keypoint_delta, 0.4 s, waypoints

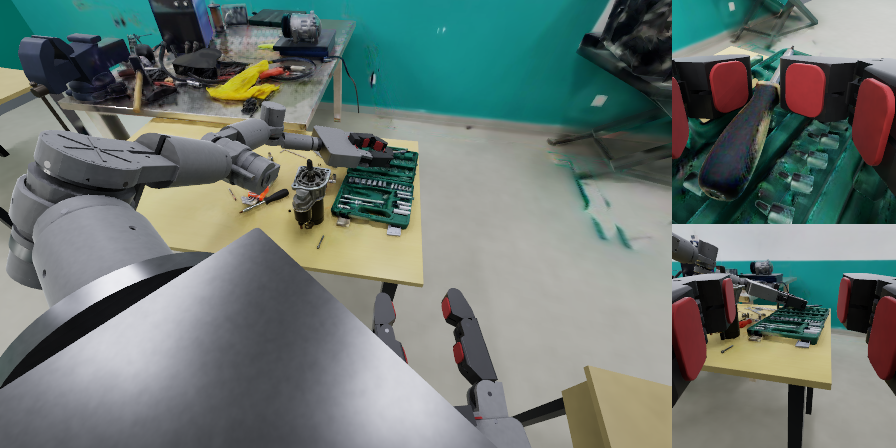R 137 467 233, -6 -4 100, 100 1 6, 106. L 196 619 900, 88 34 33, 33 4 -94, 2. Base. Head 46 48. Camera 672, 0 75 67, 100 0 0

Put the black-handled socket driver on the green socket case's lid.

R502498501505501501496500499 L501505501498500504501500495 B500500500 E500500
